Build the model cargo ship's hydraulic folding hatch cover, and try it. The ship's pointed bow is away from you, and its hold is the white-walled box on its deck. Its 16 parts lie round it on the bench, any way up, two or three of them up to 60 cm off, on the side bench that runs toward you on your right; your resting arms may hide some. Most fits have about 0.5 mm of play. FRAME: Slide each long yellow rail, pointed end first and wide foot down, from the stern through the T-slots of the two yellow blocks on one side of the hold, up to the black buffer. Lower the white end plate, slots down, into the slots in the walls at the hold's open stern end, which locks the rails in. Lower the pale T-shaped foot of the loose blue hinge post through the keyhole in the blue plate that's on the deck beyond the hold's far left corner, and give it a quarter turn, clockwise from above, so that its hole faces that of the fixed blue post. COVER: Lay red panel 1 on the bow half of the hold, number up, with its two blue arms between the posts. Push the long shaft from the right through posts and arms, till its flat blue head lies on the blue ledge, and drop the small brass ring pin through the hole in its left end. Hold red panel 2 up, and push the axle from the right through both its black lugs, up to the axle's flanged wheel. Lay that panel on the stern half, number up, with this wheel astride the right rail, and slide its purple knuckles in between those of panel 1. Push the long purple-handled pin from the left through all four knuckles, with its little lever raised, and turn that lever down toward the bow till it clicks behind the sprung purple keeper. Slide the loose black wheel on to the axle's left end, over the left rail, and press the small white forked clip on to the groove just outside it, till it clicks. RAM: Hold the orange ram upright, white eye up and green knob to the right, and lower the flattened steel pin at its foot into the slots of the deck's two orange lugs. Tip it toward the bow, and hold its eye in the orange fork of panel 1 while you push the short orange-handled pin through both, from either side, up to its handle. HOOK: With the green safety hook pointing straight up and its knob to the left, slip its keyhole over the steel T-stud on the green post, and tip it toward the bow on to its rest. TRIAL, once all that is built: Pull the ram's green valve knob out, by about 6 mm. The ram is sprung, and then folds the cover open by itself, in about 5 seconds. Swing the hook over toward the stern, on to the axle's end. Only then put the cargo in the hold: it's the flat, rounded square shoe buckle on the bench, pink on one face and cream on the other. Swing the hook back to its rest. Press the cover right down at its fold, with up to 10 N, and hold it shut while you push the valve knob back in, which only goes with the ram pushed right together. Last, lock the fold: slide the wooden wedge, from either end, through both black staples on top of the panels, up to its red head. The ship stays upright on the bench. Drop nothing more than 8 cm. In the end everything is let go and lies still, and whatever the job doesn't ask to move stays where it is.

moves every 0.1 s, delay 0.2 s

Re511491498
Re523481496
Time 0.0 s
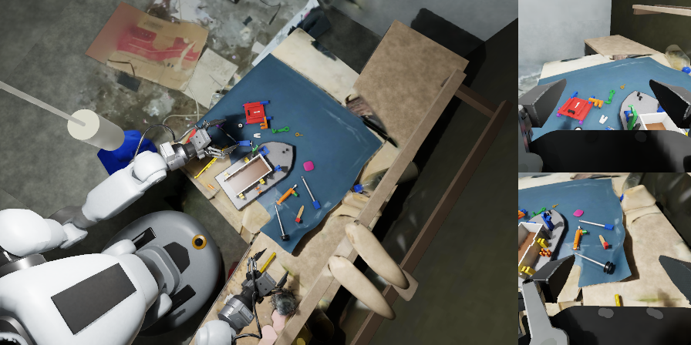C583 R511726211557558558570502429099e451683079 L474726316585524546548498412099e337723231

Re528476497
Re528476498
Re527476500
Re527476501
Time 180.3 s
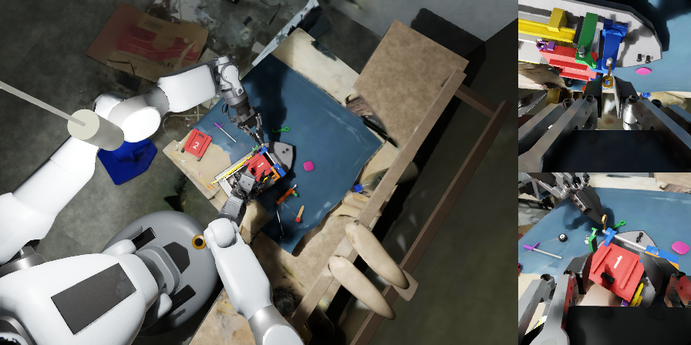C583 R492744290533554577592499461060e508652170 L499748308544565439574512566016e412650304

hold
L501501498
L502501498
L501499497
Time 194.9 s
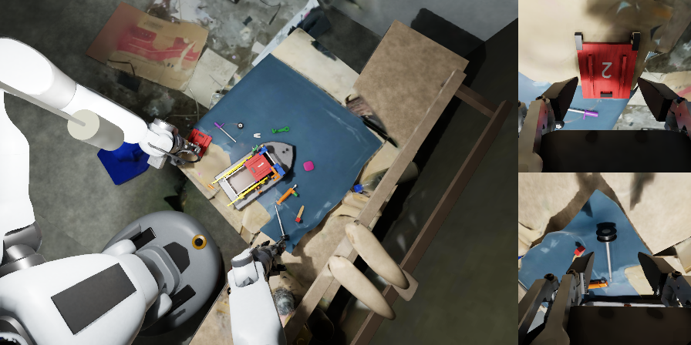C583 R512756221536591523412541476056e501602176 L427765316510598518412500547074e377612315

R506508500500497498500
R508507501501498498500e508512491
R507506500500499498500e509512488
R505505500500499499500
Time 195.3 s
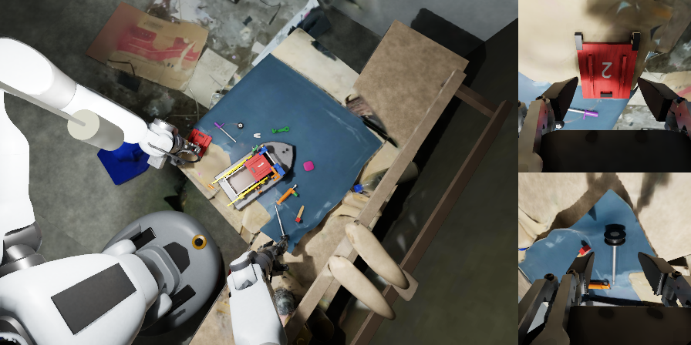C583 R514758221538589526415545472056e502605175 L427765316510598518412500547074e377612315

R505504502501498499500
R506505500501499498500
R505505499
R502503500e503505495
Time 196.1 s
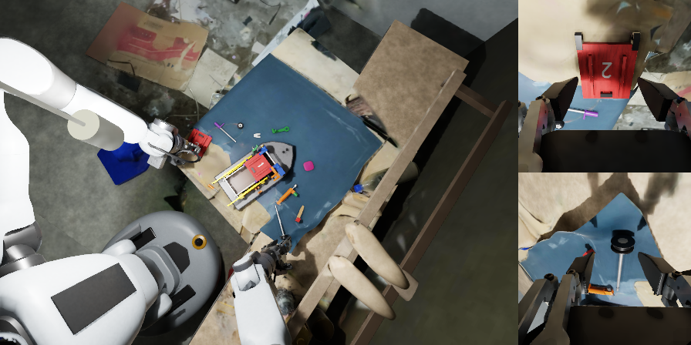C583 R517761222540587527417547471056e505610172 L427765316510598518412500547074e377612315

L500503500
L500506500
L500506500
L502506500
L502506500
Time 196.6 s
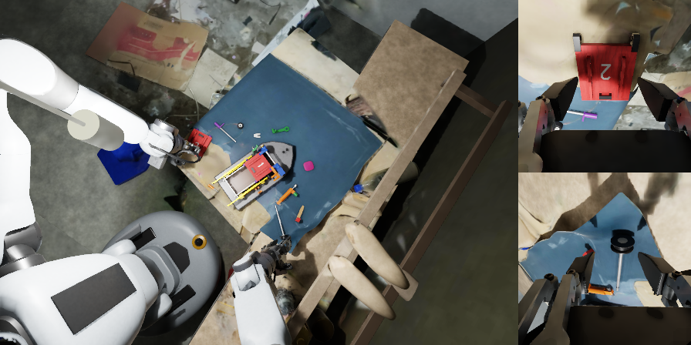C583 R517761222540587527417547471056e505610172 L426767316509598518411500547074e378614315

L501505500
L501505500
L502506500
L502505500
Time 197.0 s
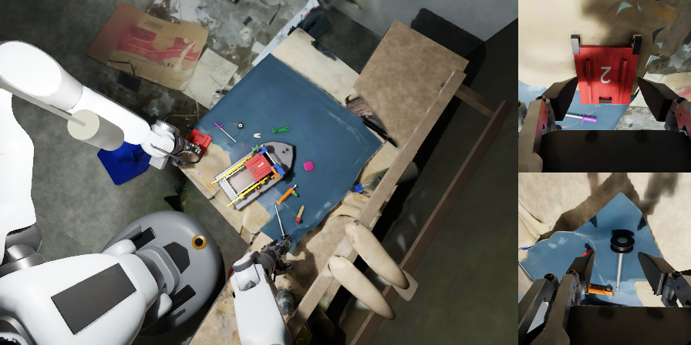C583 R517761222540588527417547471056e505610172 L427769316509598518411500546074e379615316

L502505501
L502506501
L501505501
L502505501
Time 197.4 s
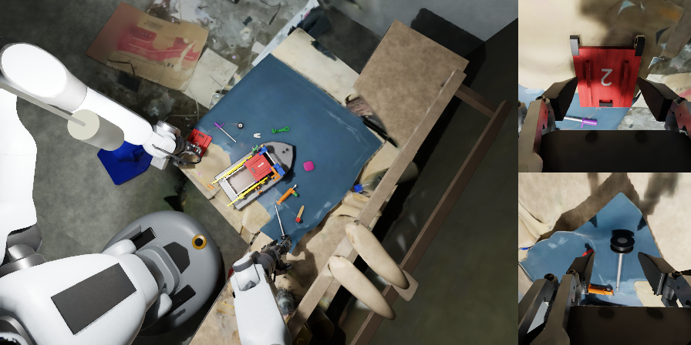C583 R517761222540588527417547471056e505610172 L427772316509598518411500546074e380617316

L503506501
L502505501
L501505501
L502507501
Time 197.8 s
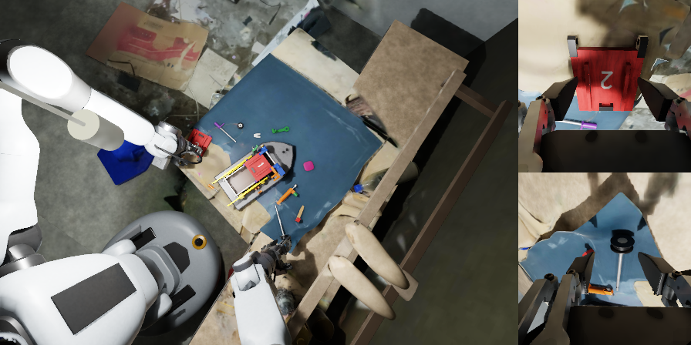C583 R517761222540588527417547471056e505610172 L427774316509598518411500546074e381619316

L502506501
L502502500500500500460
L501500500500500500460
L501500500500500500460
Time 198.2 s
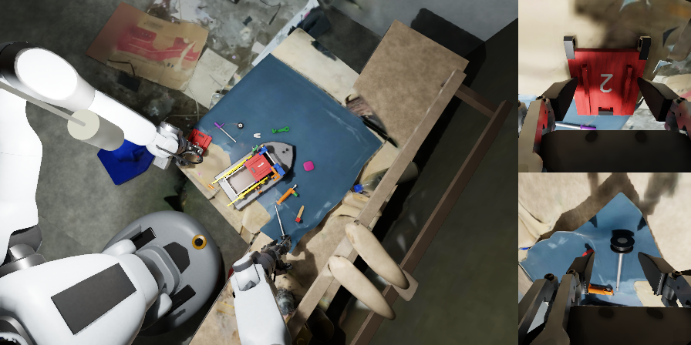C583 R517761222540588527417547471056e505610172 L427776317509598518411500546064e382620316

L499500500500500500460
L499500500500500500460
L499501500500500500460
hold
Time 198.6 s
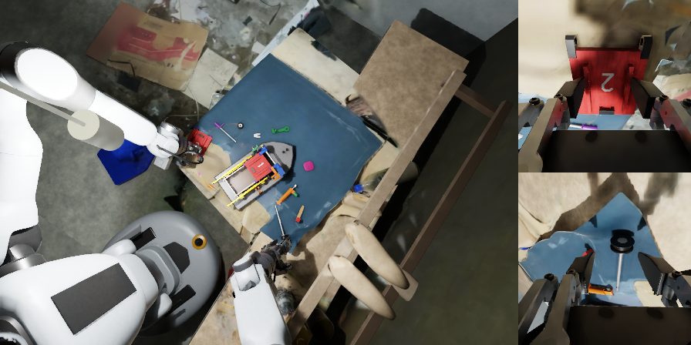C583 R517761222540588527417547471056e505610172 L428775317509598518411500547055e382620316

hold
L500500500
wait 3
R500503500
R500506500500499500500
R500506500
R501506500500500501500
R501507501
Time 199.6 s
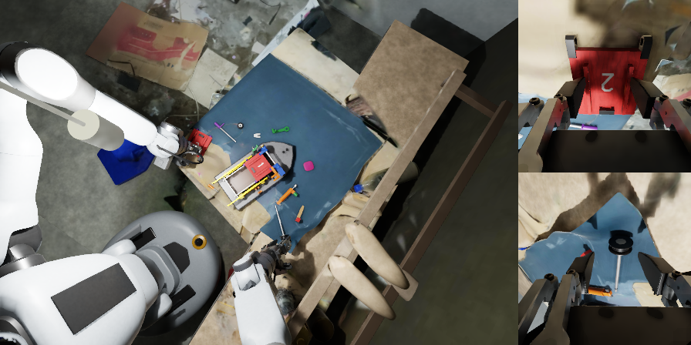C583 R517763222540588527417547470056e505612172 L428775317509598518411500546055e382620316

R502505501
R501506501e503507495
R501506501e504508495
R501506500499500501500
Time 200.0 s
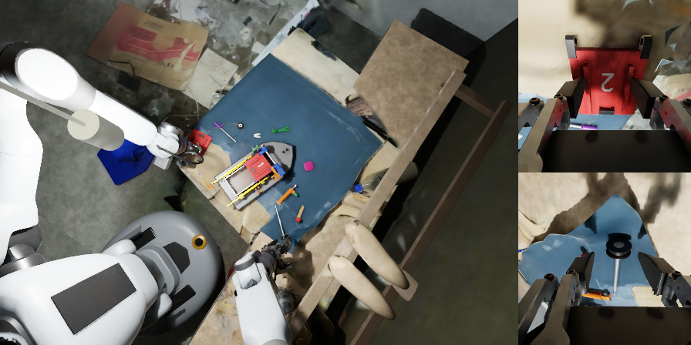C583 R517765222539588527417546470056e506614172 L428775317509598518411500546055e382620316

R502505501
R503506502
R501506501
R501505502
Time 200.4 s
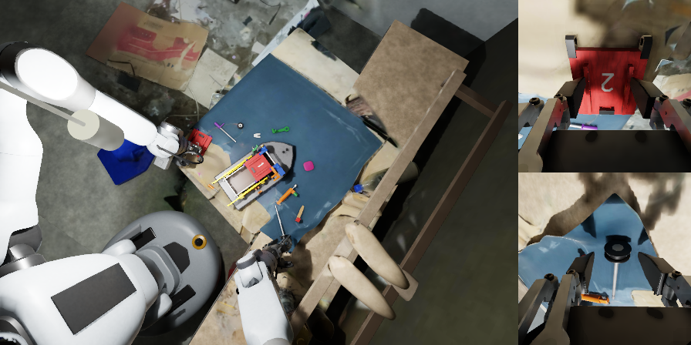C583 R518768222539589526416545470056e507616172 L428775317509598518411500546055e382620316

R502506503
R502505503e503508496
R502505502e503508496
R502506502
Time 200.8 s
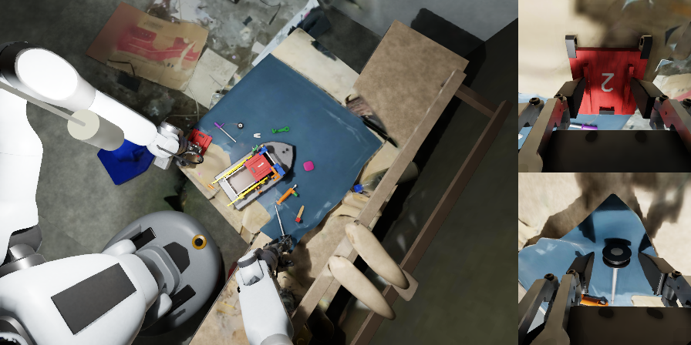C583 R518770222538589526416545469056e507618173 L428775317509598518411500546055e382620316

R502506502
R500500500
R500500500
R501503500
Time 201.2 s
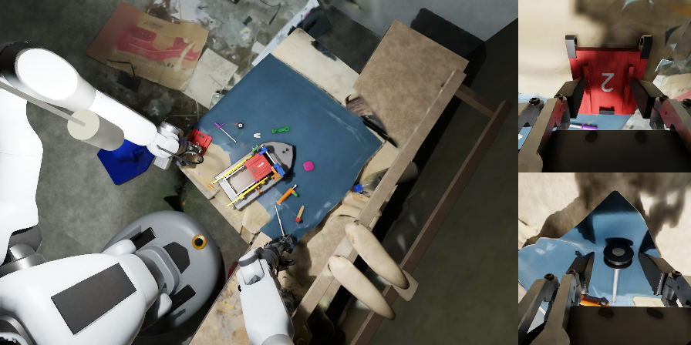C583 R519769223539588526416546470056e508619172 L428775317509598518411500546055e382620316

hold
R500500501500500500460
R500500500500500500460
R500500500500500500460
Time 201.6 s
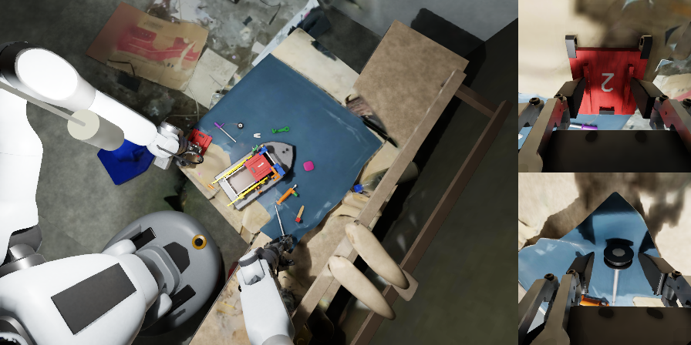C583 R519770223538589526416545470045e508619172 L428775317509598518411500546055e382620316

R500500500500500500467
R500500500500500500467
R500500500500500500467
hold
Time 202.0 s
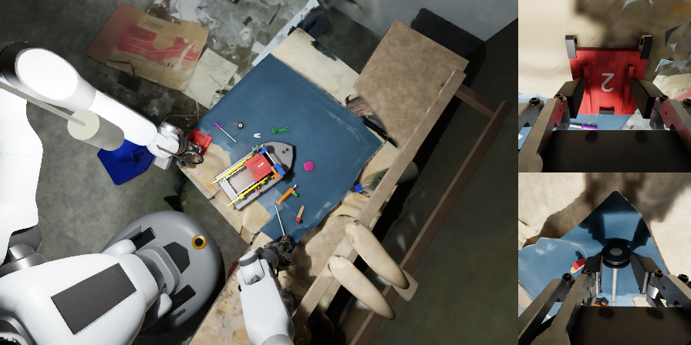C583 R519770223538589526416545470034e507618171 L428775317509598518411500546055e382619316

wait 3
R499488500501499499490 L500485499500501500490
R498475501501498498490 L501470498499502500490
R489470506503494494490 L513462488498506498490
R481471511505490490490 L522462477498509498490
R474479509504490492490 L524469473498509498490
R477482509504491493490 L525475476498508498490
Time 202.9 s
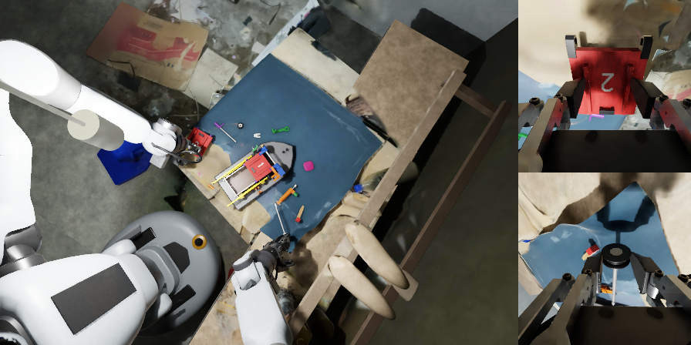C583 R516759226544583534423554466034e506613171 L432763312511598516415501553055e379611314

R481484509504492493490 L520481479498507499490
R482485508503492494490 L523481479498507499490
R481485509503492494490e501504501 L524481477498507499490
R482485509503492493490e502507499 L524481478499507498490
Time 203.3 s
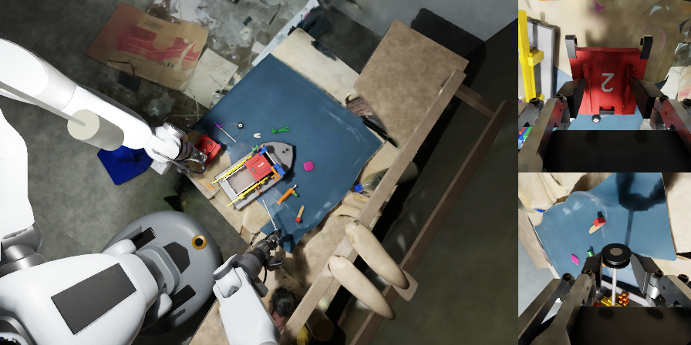C583 R509752230548576544434564461034e505613173 L441754303514598511421504561055e382605311

R480486510504493493490 L523482478499507498490
R480486511504492493490 L523483477498507499490
R479487511503492494490 L524484478498507499490
R481489511503493494490 L525485480499507498490
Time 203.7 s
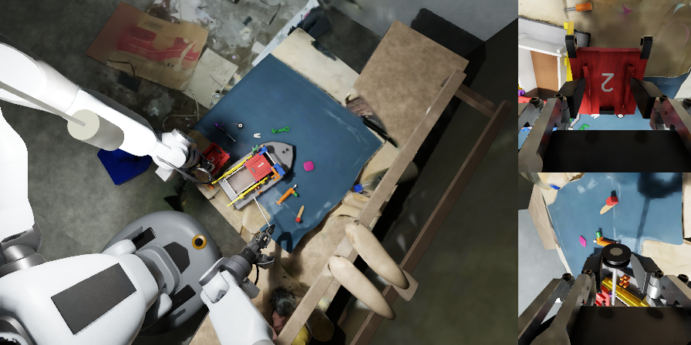C583 R503745235550568554447573458034e505615175 L451748293517598507428508569055e386602308

R482491512503493495490e501512504 L523487482499506498490
R484494510502494495490e502512501 L520489484499505499490
R489495508502496496490 L517490487499504499490
R492498504501497499490 L510494494
